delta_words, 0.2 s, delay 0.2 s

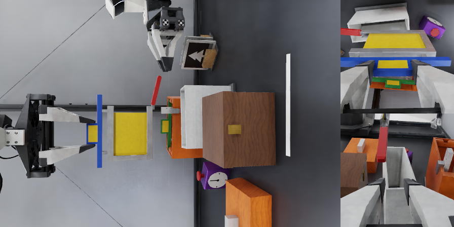R -489 83 93, -1 6 -100, -100 -8 1, 20. L -462 -77 -48, -1 100 0, 1 0 -100, 40. Camera 227, -98 17 -2, 17 98 0

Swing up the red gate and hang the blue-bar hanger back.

R right 3 up 15 near 26 tipright 1 open 1 L right 0 close 40
